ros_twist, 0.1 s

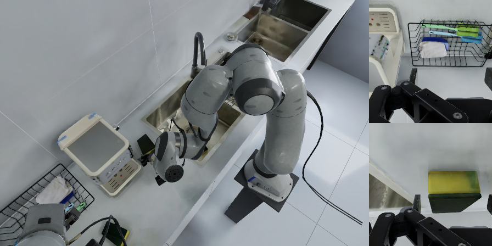R 458 -47 218, 66 -21 -72, 29 96 -1, 87. L 349 368 564, 47 2 -88, -1 100 1, 88. Camera 36 207 1236, 33 -40 -85, -77 -64 0

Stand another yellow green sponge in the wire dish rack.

right_twist: {linear: {x: 0.074, y: -0.018, z: -0.070}, angular: {x: 0.00, y: 0.00, z: 0.00}}
right_gripper: {position: 0.088}
left_twist: {linear: {x: 0.000, y: 0.000, z: 0.000}, angular: {x: 0.00, y: 0.00, z: 0.00}}
left_gripper: {position: 0.088}
